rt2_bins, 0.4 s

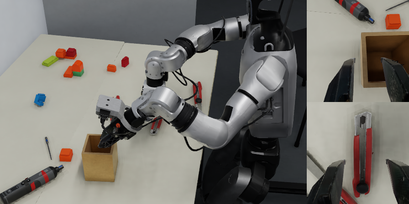R 295 36 64, -1 0 -100, 100 1 -1, 42. L 376 283 142, 71 10 -69, 14 -99 0, 27. Camera 87 1010 819, 17 -79 -59, -98 -21 0

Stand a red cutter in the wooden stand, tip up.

0 125 127 93 127 127 127 126 145 131 97 128 128 130 174
